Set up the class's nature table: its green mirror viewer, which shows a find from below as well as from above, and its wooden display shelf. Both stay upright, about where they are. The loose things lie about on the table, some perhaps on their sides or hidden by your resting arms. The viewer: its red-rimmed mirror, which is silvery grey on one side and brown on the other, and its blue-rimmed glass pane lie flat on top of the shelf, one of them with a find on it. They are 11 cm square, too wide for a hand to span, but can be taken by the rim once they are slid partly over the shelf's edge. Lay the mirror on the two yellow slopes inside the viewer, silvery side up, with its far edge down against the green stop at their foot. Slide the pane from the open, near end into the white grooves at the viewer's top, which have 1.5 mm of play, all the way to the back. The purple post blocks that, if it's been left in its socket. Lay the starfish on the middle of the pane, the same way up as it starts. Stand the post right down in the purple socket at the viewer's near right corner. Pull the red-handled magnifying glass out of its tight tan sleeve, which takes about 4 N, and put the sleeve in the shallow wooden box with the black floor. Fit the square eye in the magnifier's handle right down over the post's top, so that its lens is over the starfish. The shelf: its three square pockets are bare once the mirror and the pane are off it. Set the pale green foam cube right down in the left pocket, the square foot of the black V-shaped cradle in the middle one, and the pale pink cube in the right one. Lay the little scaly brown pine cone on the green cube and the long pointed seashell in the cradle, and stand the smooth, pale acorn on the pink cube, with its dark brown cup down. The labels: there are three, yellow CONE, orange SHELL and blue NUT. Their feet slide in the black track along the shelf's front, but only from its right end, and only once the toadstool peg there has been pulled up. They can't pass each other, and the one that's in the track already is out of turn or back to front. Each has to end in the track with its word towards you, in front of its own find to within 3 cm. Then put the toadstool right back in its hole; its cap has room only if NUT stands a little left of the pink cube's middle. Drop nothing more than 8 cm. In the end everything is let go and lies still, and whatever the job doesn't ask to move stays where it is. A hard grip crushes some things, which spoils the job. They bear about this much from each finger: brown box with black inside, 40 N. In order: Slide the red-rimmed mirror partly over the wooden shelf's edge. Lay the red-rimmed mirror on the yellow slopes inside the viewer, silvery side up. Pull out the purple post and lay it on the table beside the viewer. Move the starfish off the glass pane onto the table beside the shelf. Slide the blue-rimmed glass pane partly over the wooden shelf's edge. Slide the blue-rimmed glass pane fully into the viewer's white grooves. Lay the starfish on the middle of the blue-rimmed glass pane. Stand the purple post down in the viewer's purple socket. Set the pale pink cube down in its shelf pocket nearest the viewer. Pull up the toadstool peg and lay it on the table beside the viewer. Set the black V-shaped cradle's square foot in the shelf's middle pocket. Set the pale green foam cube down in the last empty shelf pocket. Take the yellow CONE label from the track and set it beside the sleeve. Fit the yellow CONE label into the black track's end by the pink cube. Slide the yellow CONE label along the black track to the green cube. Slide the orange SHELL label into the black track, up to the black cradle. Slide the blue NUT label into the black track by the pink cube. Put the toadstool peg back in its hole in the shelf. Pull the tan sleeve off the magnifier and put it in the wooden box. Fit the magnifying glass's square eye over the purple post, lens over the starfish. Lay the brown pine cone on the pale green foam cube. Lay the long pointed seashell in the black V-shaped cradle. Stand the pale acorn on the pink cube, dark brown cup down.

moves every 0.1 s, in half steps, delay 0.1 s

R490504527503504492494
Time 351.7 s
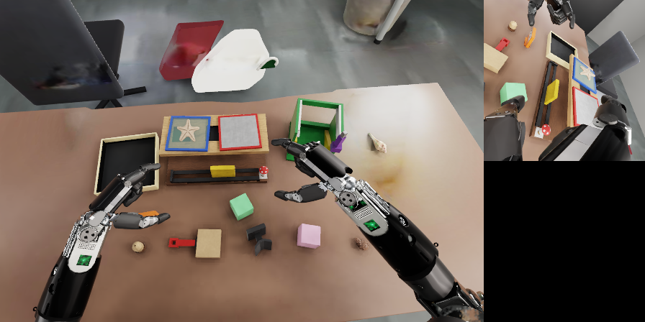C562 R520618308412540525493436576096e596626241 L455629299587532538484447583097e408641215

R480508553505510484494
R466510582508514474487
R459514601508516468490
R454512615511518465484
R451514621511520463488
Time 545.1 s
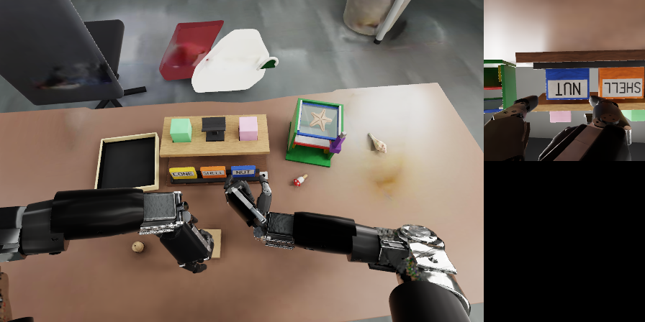C562 R504650315499530595400496500067e581623264 L475647275533594510529500404091e409583265

R564492480464524526482e546510447
R575496491460530531488e544510441
R580500498457536535500
R578502503459542535500
R576504503460544533500
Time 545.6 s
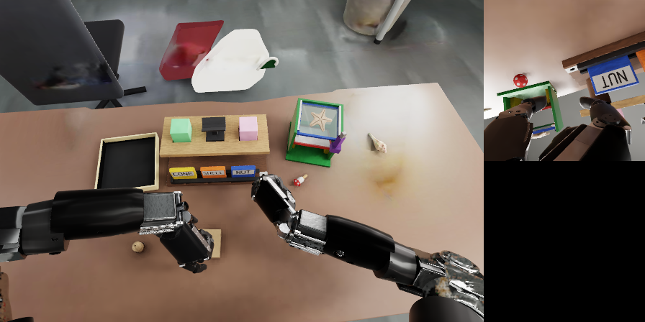C562 R522649311510563577408476532043e592623253 L475647275533594510529500404091e409583265

R570508507462546531500
R563510514464546528500
R551514522468540526500
R542514527472536522500
R531512522481528517500
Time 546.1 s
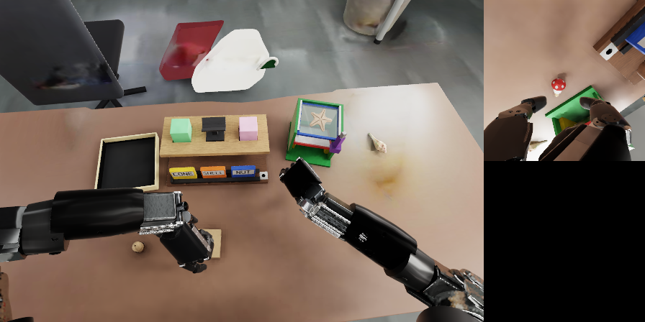C562 R538652314515587546436473572043e595624247 L475647275533594510529500404091e409583265

R519506517487520511500
R509502509494510506500e505486512
R504498504e509482511
R502500502
hold
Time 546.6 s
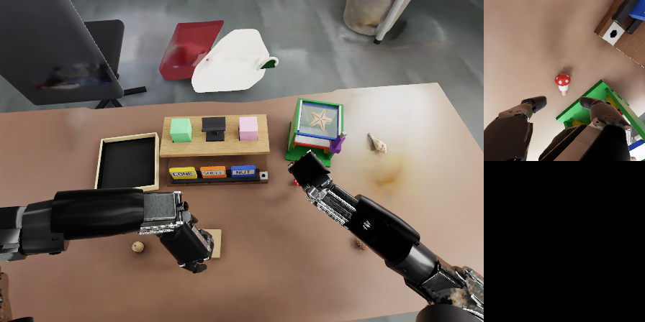C562 R541653317514592537446475581043e595624248 L475647275533594510529500404091e409583265

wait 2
R501524510
R503550518
R505550514
R505536510e497498508
R503522508500500500481e503490510
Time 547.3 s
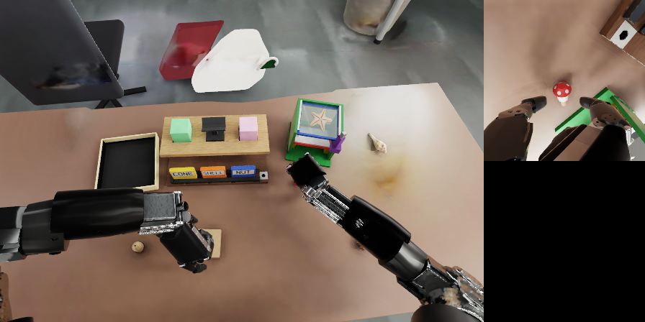C562 R542661319513592538447475581043e593626248 L475647275533594510529500404091e409583265

R504514506500500500481
R502508502500500500480
R500506500500500500488
R500502500500500500487
R500502500500500500492e504494504
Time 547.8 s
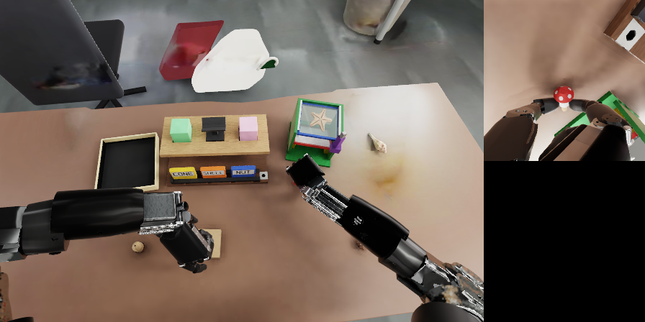C562 R542663321513592538447474581012e593625249 L475647275533594510529500404091e409583265

R500502500500500498492
R502502498500500498492
hold
hold
hold
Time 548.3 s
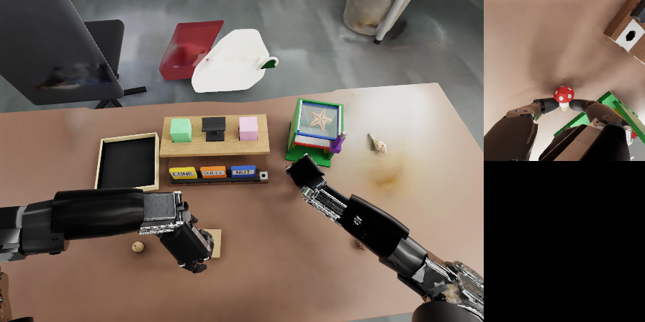C562 R542663321513591538447474580011e593624250 L475647275533594510529500404091e409583265

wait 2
R500478500
R500452500
R484446505493506520492
R473456508483512537492
R465472510477518548492e491500515
R461482509474522552492e489502515
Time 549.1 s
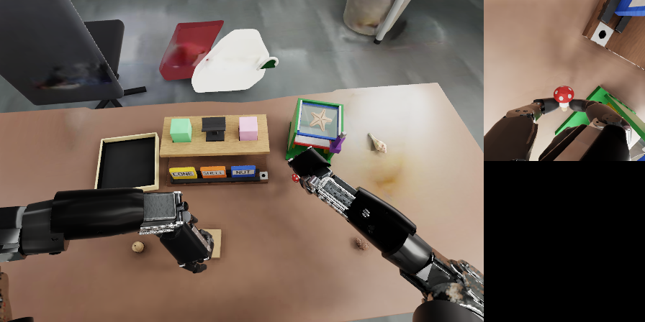C562 R539656320499596527457475587011e593624251 L475647275533594510529500404091e409583265

R465486512474522552492
R461486511474522554492
R463488509472522554492
R463490507472522556492e480518501
R463492507472524556492e482514501
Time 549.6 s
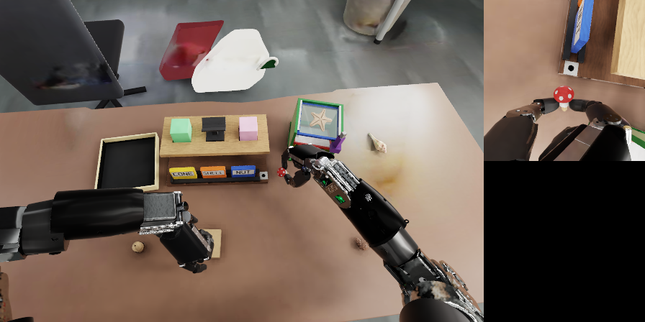C562 R529653322454589506486486598011e587629252 L475647275533594510528500404091e409583265

R465492510472522552492
R463490509472522552492
R465490508472522552492
R470494506477520546492
R474500506479518541492e472520492
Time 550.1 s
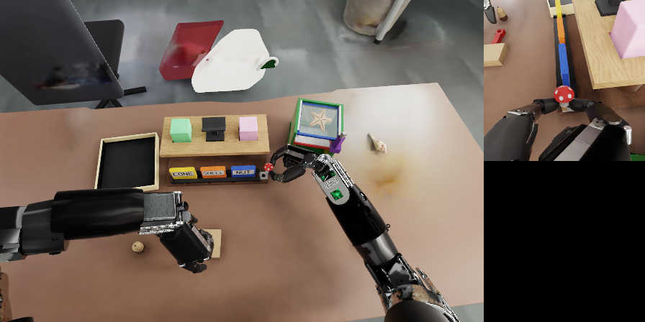C562 R519651323419558499506510599011e579636250 L475647275533594510528500404091e409583265

R486514505486510525492e488508497
R496530504495504508492
R498520502
R498506500
hold
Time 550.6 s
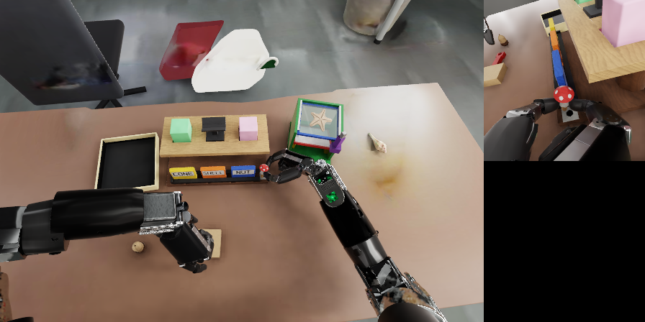C562 R517655324411545501511520597011e575639248 L475647275533594510528500404091e409583265

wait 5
R502500502498500502492
R504502502496500506492
R508504505496502506492
R508506505496504506492
R506508504
R506510504
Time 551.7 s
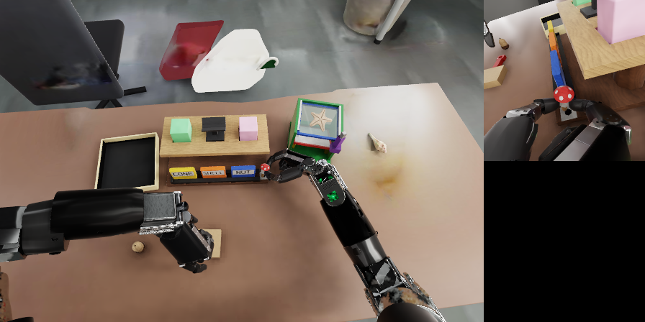C562 R517656324409542501511522597011e574639248 L475647275533594510528500404092e409583265

R508506505
R508506507
R506506504502500496493
R506506502506500494493e512492503
R502506498511500491493e514494499
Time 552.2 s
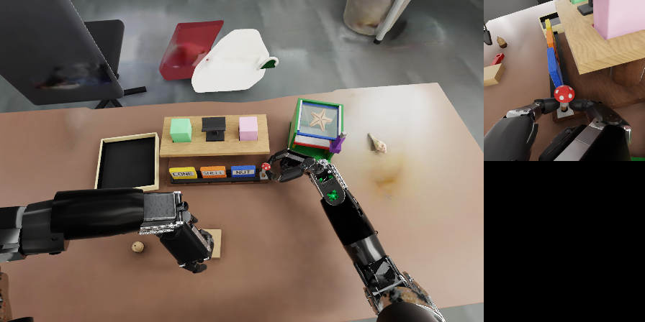C562 R518657325410543502511520597011e574639248 L475647275533594510528500404092e409583265

R498504496513500487493
R498504494515500485493
R498506494515500487493
R498506494515500487493
R498504494515500489493
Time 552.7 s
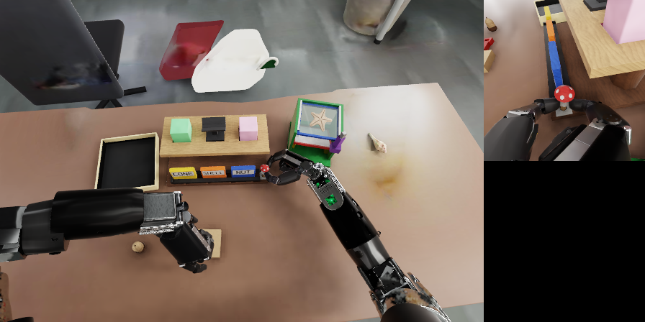C562 R518657325415552508513506599011e576638248 L475647275533594510528500404092e409583265

R498504494506500494493
R500502496
hold
hold
hold
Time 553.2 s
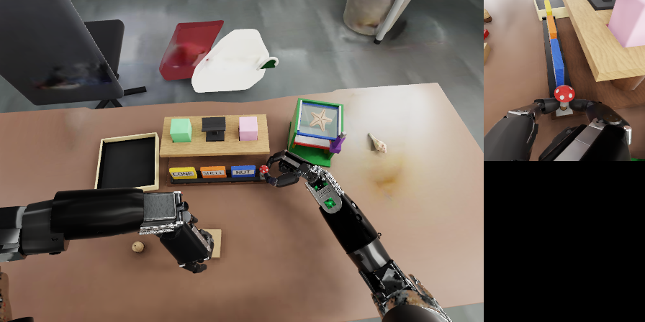C562 R517657324417554511513501599011e577638247 L475647275533594510528500404092e409583265

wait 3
R500504500
R500508500
R500510502
R500508502
R500504502
hold
hold
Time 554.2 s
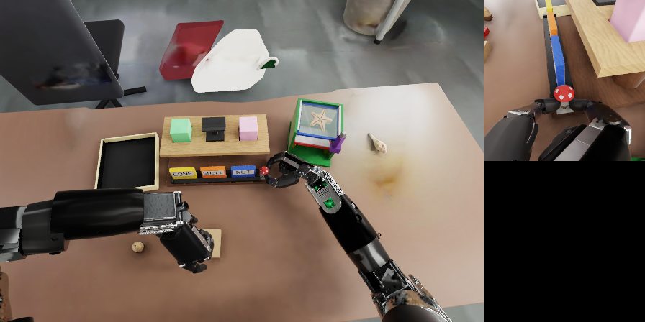C562 R518659324417554510513501599010e577638247 L475647275533594510528500404092e409583265

hold
R500502502502502500515
R500502502502502500515
R506496500500500498525
R512488501500500498518 Le510478505
R528468498504502498511 Le512474505
R543454493504502500505
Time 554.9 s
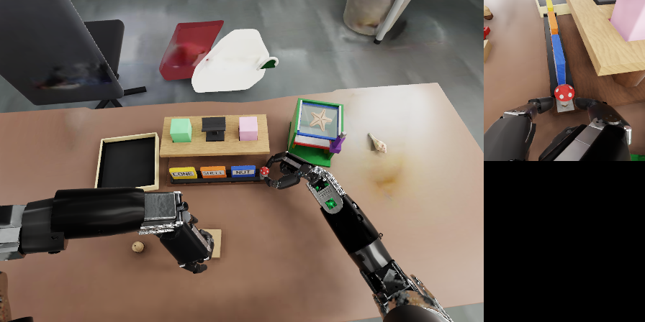C562 R519658324417555510513501599028e579638245 L475647275533594510529500404092e410582266

R547454463523512490509 L508528505
R543462433540524479509 L513554511
R532472410548528475512 L515568509
R527478406552530478510 L515570509
R521484407553534490508 L512554505
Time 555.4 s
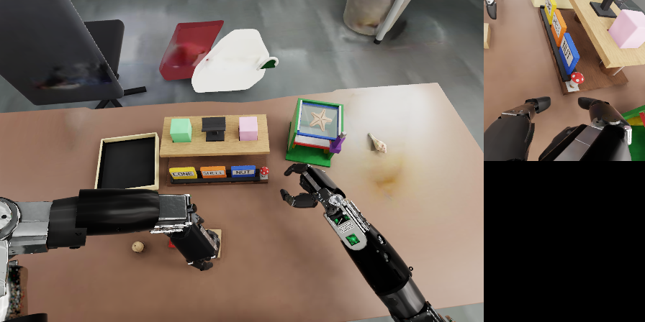C562 R529648310431559541528469591037e587637226 L478657277533594510528500404092e415586269

R518488413552536500506 L508536503
R518490421545536519505 L502516502500500500480e517492509
R519492427540534535500 L498506502500500500480e514484507
R526494442525530548500 L498500504500500502476
R531496452510524559500 L498500504500500500487
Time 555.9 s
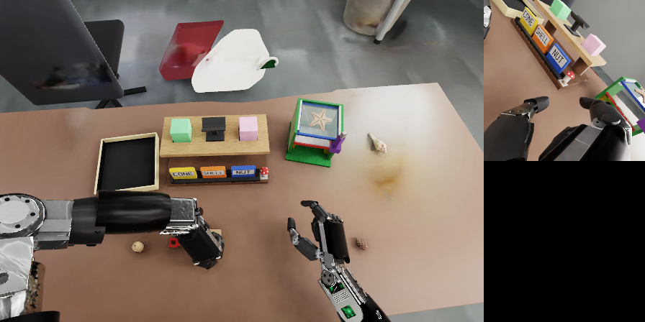C562 R534645290445524580560444558040e579635194 L479664277533594509528500404074e419589271

R535494464500522560500 L498500502500500500460
R536498472490522559500 L498500502500498500460
R531498480488518551500 L498500502500498500460
R527498486487514543500
R521498491490510531500
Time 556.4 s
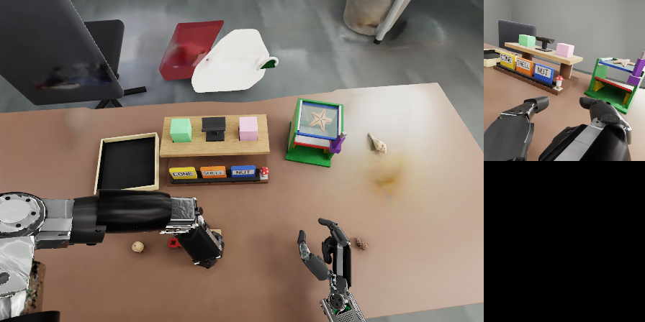C562 R541645282454502589588487546040e569631181 L479664277533594509529500404072e419589271

R517498493494508522500
R510498497497504510500
R506496500 Le506492502
R506496500 Le506492502
R504496500
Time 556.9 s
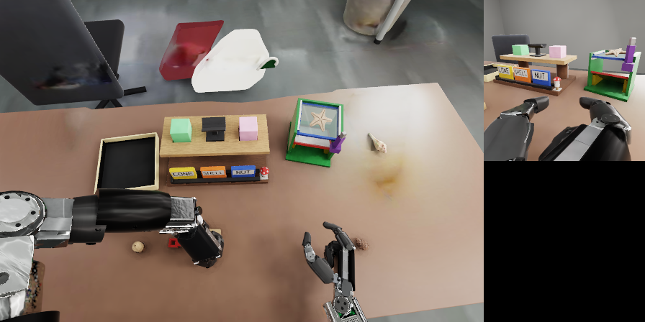C562 R544645280457501590590501543041e566630178 L479664277533594509529499404072e419588271

R504496500
R504496502
hold
hold
hold
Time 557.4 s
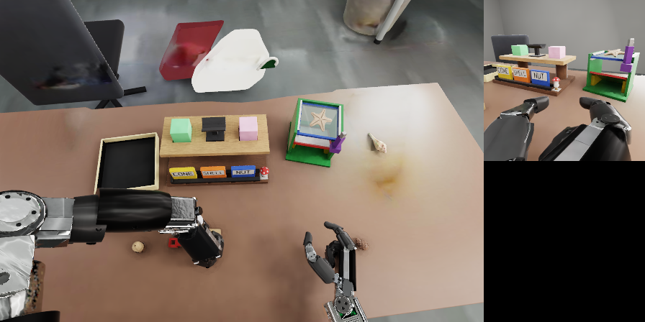C562 R544645280457500590590500543041e566630178 L479664277533594510529500404072e420587271

hold
hold
L500472500
L502446500
L531440518512476497490
L558450530523454492490
